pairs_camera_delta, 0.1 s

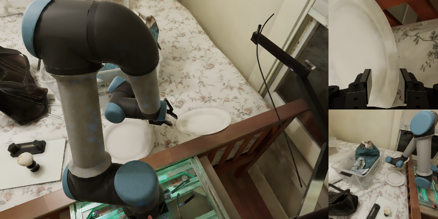R 32 45 945, 79 50 35, -59 78 21, 31. Camera 881, 0 -59 -80

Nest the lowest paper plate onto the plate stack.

position x=+2 y=+3 z=+3 rotation rx=-0.1 ry=+0.0 rz=+0.0 grip=-1
